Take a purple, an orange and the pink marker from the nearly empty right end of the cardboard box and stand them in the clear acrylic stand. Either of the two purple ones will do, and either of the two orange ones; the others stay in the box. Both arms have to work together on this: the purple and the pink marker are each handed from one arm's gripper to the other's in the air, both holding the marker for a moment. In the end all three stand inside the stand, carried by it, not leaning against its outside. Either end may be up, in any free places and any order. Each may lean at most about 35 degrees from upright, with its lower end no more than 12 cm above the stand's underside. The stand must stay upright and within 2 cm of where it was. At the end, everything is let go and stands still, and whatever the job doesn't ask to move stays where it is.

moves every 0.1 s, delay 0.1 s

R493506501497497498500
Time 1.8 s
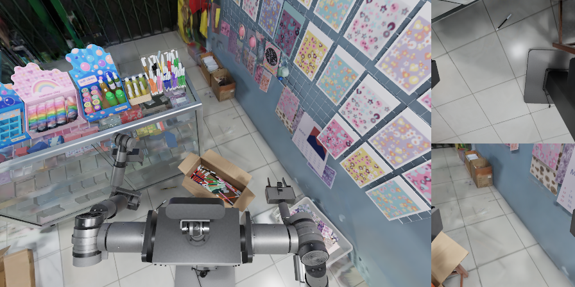C561 R596823370500539592600496501080e607796221 L385822389499600498600501502080e379797331

R483514500493494497500 L502501500
R467524501486489494500 L502501500
R455534502480485491500
R449535505479482490500
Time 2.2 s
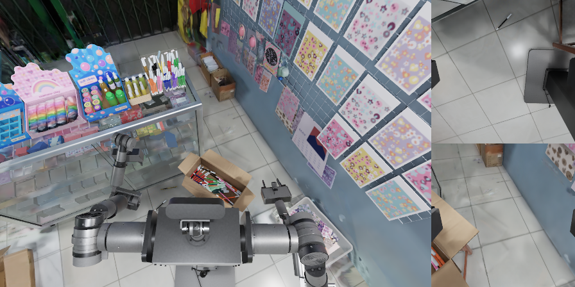C561 R582836369490561579597489521080e606803234 L385822389499600498600501502080e379797331

R446534508479481490500
R446535507479482490494e474530572
R444534508479482490494e466525576
R443535508478482490495
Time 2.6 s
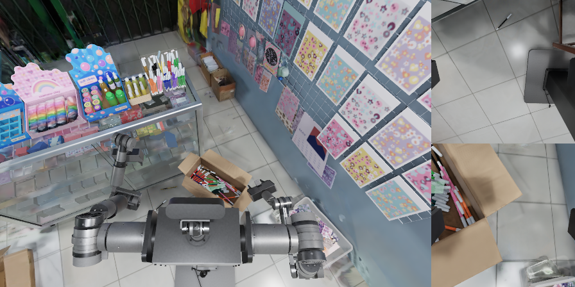C561 R563851370485583553587486547076e600812258 L385822389499600498600501502080e379797331

R443534510478481490500
R446536508479482491500
R447536508481483492500
R455542505484486493495
